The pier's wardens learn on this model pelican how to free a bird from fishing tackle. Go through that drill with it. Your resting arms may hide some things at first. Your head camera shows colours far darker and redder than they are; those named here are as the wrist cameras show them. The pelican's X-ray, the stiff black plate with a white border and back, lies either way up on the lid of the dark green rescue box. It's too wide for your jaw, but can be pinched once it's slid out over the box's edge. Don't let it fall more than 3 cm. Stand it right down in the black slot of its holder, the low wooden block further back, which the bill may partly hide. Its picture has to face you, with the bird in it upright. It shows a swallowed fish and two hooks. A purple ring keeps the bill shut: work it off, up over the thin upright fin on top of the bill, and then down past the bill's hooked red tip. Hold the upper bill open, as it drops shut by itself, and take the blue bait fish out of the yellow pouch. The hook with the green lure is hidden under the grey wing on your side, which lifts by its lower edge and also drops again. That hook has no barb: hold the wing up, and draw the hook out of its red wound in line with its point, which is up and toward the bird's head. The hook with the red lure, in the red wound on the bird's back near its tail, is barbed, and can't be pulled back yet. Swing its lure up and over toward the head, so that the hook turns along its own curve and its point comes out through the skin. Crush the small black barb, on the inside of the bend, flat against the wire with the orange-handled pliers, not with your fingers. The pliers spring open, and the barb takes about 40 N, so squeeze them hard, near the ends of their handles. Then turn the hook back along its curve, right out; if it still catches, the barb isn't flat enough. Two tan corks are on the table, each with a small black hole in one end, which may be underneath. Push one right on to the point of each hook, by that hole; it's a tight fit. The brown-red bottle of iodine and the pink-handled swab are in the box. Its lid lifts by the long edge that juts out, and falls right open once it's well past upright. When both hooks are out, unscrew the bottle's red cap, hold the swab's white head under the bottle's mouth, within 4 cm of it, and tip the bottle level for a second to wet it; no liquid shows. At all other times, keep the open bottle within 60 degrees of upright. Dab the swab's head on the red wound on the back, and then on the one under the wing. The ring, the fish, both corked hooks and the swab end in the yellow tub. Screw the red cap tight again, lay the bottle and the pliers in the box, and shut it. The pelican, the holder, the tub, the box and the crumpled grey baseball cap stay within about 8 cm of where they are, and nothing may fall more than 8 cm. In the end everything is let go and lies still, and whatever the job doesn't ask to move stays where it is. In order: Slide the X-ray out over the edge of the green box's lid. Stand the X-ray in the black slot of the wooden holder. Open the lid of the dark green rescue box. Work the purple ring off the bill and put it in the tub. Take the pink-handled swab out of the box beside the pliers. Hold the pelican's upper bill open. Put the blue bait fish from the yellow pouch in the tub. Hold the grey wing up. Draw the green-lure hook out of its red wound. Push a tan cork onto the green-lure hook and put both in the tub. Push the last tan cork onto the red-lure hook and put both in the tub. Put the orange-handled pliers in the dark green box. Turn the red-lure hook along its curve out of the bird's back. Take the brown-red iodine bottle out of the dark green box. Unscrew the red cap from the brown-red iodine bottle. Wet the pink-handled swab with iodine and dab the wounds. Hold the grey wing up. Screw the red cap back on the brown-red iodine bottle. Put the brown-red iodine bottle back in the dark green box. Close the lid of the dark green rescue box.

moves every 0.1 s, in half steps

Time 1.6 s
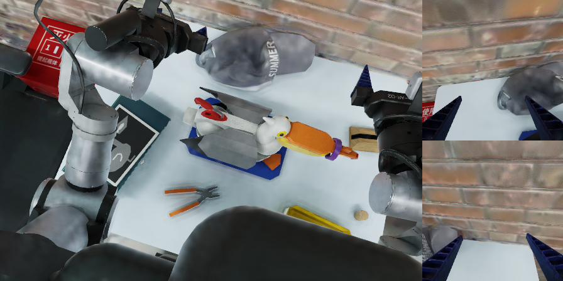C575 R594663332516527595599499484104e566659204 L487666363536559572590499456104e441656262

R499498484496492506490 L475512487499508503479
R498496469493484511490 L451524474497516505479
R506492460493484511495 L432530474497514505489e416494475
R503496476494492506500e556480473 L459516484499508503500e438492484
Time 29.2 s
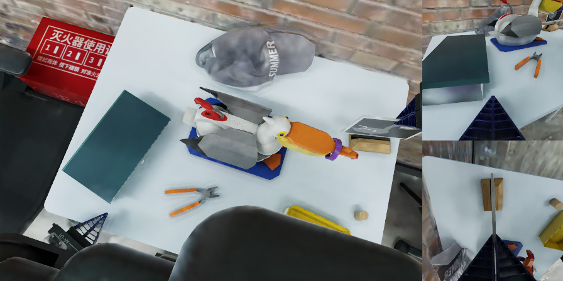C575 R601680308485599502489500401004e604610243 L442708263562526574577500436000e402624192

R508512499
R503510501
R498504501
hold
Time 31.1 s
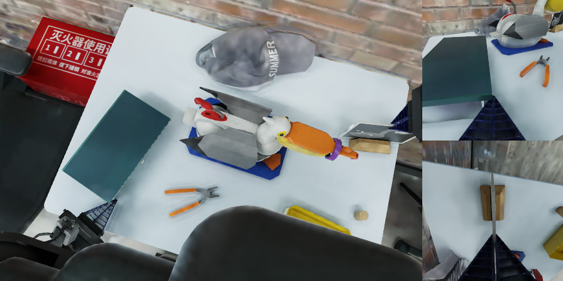C575 R602689308486599502489500401004e602612245 L446709271562526574577500436000e402627194

R500508500
R498508501
R498508501
R498508501
R500508500
R500508500
R498508501
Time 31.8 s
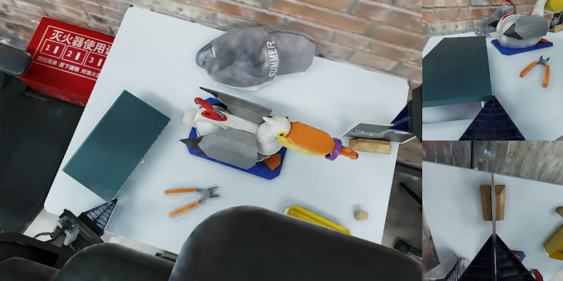C575 R602689308486599502489500401004e602612245 L447709271562526574577500436000e402626194

R498508501
R500508500
R500508500
R498508501
R498508501
R499508498
R499508498499500498526 L500478500
R500508500499500498526 L498454501
R497504499498498501518 L490442503
L489442506
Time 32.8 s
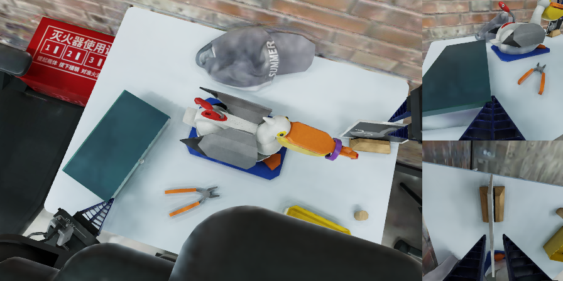C575 R602691308486599501489499401029e602613245 L447702271562526574576500435000e400621192

R496458501 L482432514
R491416499500502500500 L473422519
R480424498504504501506 L466426524
R467456490505504503506 L462438525
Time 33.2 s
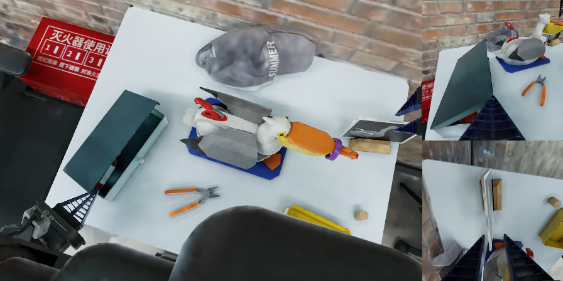C575 R600679307486599502486500401032e605609243 L442688274562526574577499436000e395608191

R472480484 L469456521
R467476481503506501512 L471464520
R451468474503510503512 L468462523
R444464470503508503506e527480462 L463460527
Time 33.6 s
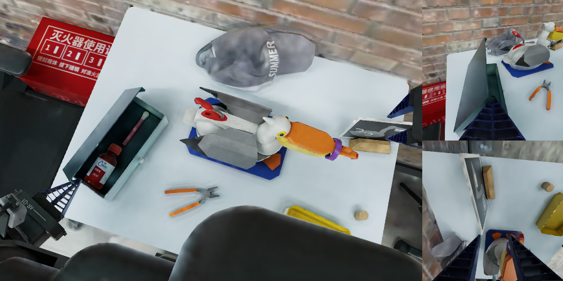C575 R591672302483599504479501402046e610609235 L434679280562526574577499436000e391601194

R465478482e518478479 L476474516
R465488482500502500512 L474482517
R446484478501508502512 L462478525
R436482472501508502506 L454476532
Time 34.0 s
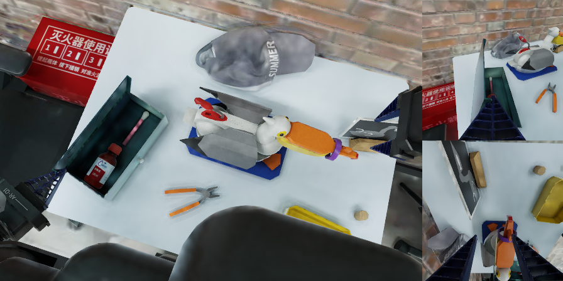C575 R583669298483598505474501403058e613606231 L429675283562526574577499436000e389598197

R461488483 L472486518
R460506488500504500512 L468492519
R451518486498510501512e500502500 L458492526
R444522483498504501506e497504503 L456492531
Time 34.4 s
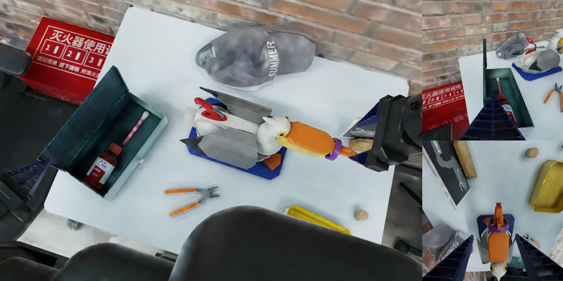C575 R572670294483598505468500405069e613607230 L421672289562526574577499436000e386596201

R464514486499502498500 L469494523
R482504495 L473498519
R494502500 L475500519
L476502516
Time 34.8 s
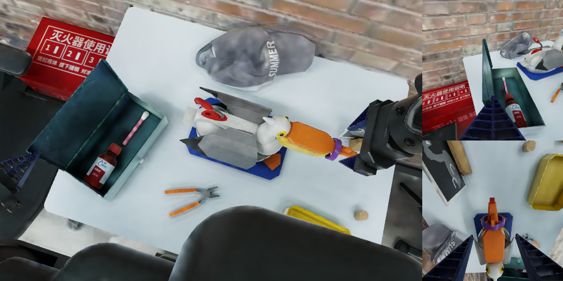C575 R569671293483598506468500405069e613608230 L415673292562526574576500436000e385597205

L479500513
L485500511
L487500511
L488500508
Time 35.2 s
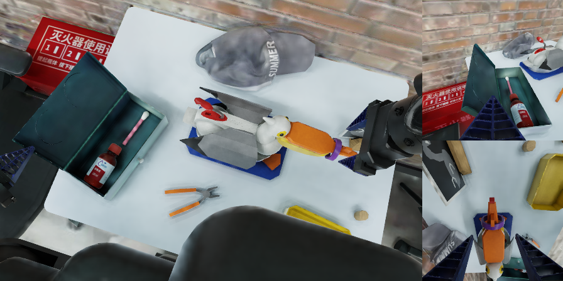C575 R568672293483598505468500405069e613608231 L412673294562526574576500436000e384598207

L488502508
L488502508
L491500505
L496500501
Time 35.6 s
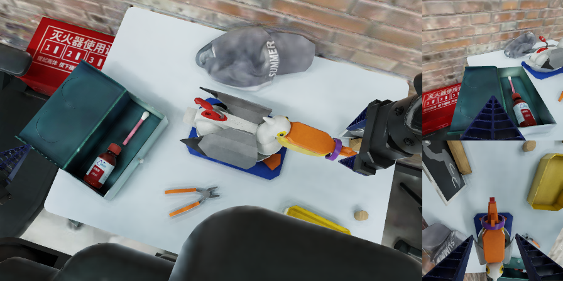C575 R568672293483598505468500405069e613608231 L410673296562526574577500436000e383599208

hold
hold
hold
R498512501 L525510513491498505514
R494526502 L550522524482494508506
